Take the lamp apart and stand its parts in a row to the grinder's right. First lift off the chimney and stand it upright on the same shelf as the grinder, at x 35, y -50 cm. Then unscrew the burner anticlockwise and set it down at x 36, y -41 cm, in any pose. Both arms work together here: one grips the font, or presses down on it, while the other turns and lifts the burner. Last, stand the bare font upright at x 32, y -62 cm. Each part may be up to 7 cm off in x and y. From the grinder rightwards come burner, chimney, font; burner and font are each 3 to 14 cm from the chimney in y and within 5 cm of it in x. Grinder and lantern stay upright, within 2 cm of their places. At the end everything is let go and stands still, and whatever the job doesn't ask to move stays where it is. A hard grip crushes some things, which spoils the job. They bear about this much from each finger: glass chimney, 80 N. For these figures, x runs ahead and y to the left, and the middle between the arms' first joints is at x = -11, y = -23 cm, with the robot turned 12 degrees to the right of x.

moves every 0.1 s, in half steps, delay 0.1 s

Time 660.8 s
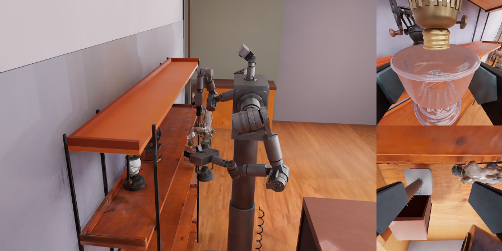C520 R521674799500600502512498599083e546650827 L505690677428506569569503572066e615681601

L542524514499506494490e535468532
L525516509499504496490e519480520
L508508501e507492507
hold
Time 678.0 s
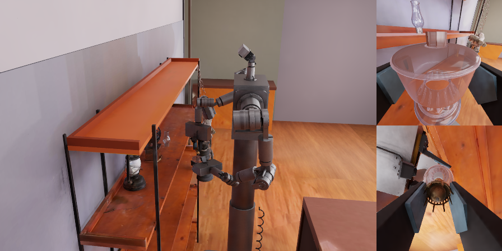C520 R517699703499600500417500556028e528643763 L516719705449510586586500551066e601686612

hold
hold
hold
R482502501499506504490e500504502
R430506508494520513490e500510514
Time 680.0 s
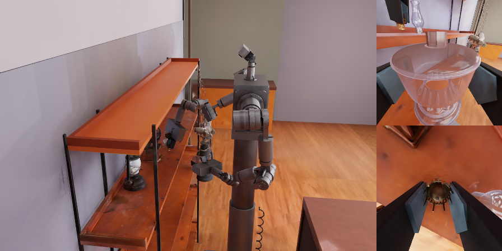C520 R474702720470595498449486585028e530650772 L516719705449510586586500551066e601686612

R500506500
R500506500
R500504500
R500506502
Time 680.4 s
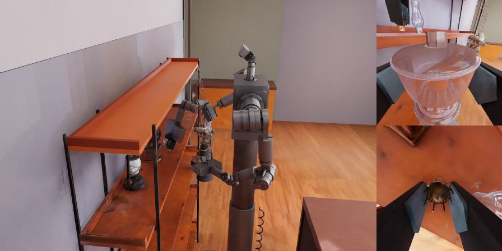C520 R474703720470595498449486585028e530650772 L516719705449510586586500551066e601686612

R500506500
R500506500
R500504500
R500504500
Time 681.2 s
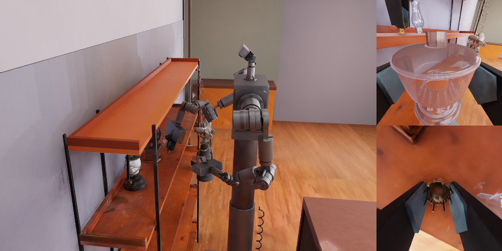C520 R474705720470595498449486585028e530651772 L516719705449510586586500551066e601686612

R500500500
R500500500
R500500500
R502498502
R502498502
hold
R500500500500500500517
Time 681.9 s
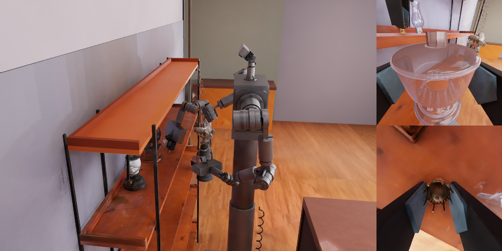C520 R474705720470595498449485585028e530651772 L516719705449510586586500551066e601686612

R500500500500500500517
R500500500500500500512
hold
hold
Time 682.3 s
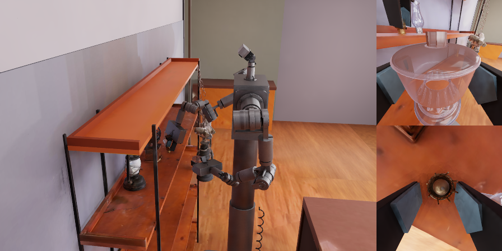C520 R474705720470595498449485585044e530651772 L516719705449510586586500551066e601686612

hold
R504486501
R508472501
R530464496
R552460493
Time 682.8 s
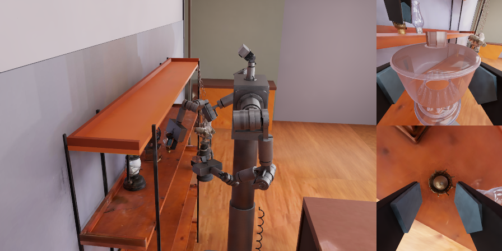C520 R477700720470595499449485585044e530651773 L516719705449510586586500551066e601686612

R533478493
R508496497
hold
hold
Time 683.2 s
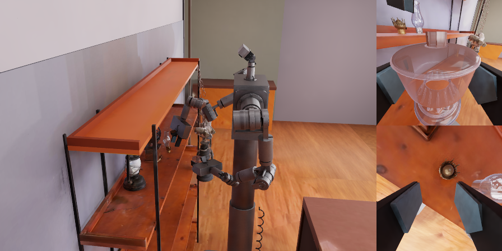C520 R482697719470595498449485585044e530651774 L516719705449510586586500551066e601686612

R500498498500500502500e500500502
R499494490497500510500e499500508
R503492479495498519500e501502518
R514492472493496523500e499502524
R529498464489492524500e500502530
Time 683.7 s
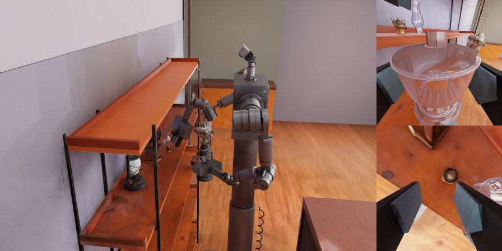C520 R483695715458591494450483585044e530651777 L516719705449510586586500551066e601686612

R550504457485488520500e501504534
R575512457482484513500e503504536
R593520461481482507500e503504536
R603524470482484499500e504504532
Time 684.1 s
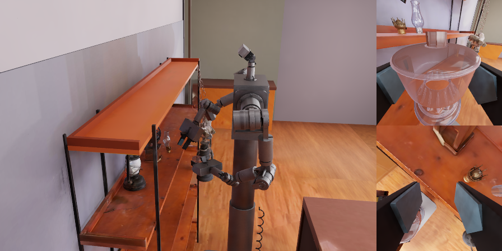C520 R495697706450584479444487582044e530652782 L516719705449510586586500551066e601686612

R600524478485486494500e504504526
R581520487487488492500e503504520
R550512495493494493500e502502514
R518504501e501500504
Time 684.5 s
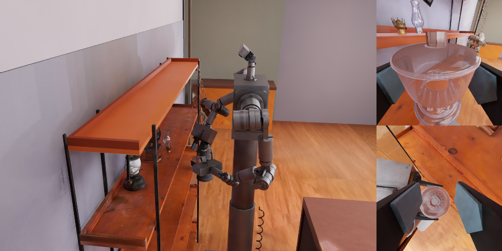C520 R513701702456583465436499577044e531653787 L516719705449510586586500551066e601686612

hold
hold
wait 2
R499516496e506510503
R499544492e517526504
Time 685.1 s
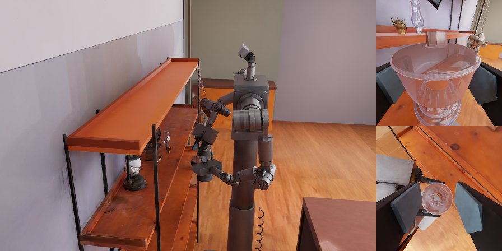C520 R515702702457583465436500577044e531653788 L516719705449510586586500551066e601686612

R501550494498500500500e519528503
R502526500e509514505
R500506502
hold
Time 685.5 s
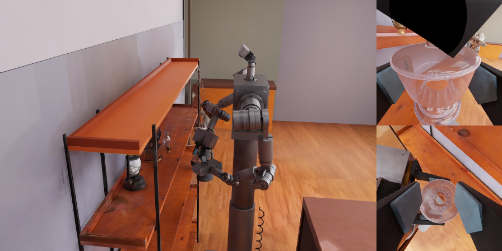C520 R515709701457583464436500577044e534657788 L516719705449510586586500551066e601686612

hold
hold
R500502500500500500488
R498504500500500500488
R498504500500500500495e518526499
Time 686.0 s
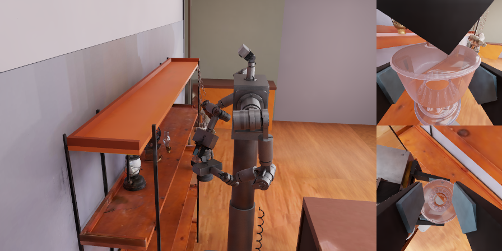C520 R515709701457583464436500577036e534657788 L516719705449510586586500551066e601686612

R498504502e524532501
R500506500
R500506500
R500506500
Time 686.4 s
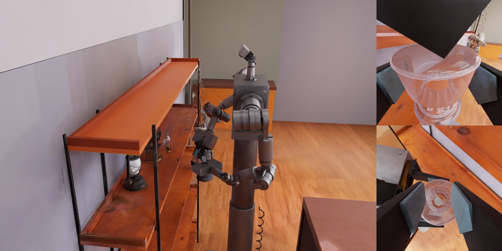C520 R514710701457583464436500577033e537662789 L516719705449510586586500551066e601686612

R500506500e514518498
R500506500e516520498
R500500500
R500500500
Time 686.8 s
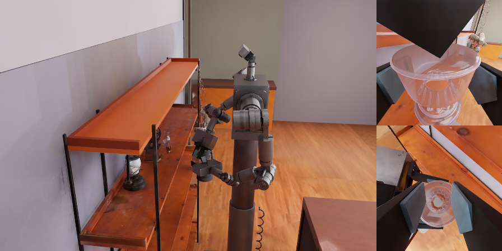C520 R514710701457583464436501577033e539663789 L516719705449510586586500551066e601686612

hold
hold
R500500500500500500467
R500500500500500500467
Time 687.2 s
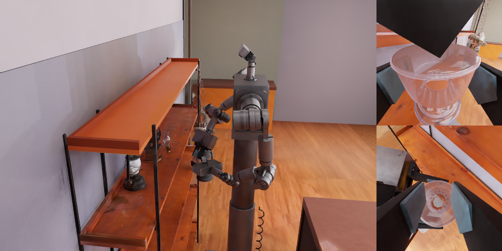C520 R514710700456582464436500577018e539664789 L516719705449510586586500551066e601686612

R500500500500500500482
R500502500500500500484
R500502500500500500484
R500500500500500500484
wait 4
L500500500500500500517
L500500500500500500517
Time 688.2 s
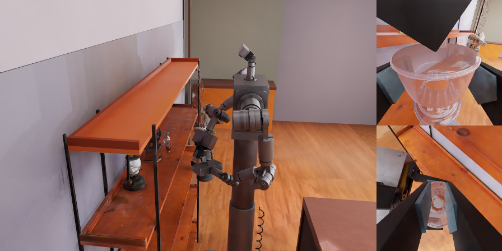C520 R514710700457582464436500577017e539664789 L516719705449510586586500551069e601686612

L500500500500500500509
hold
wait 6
R492484515
R484466530
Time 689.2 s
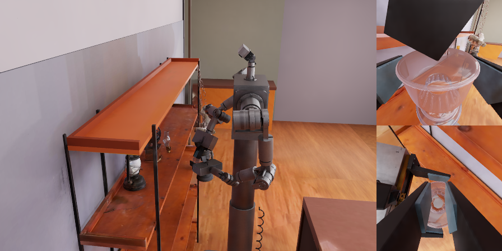C520 R514710702458583464436501577017e539663790 L516719705449510586586500551082e601686612

R477458536
R476460534e502494526
R484448527e502498512
R491432521
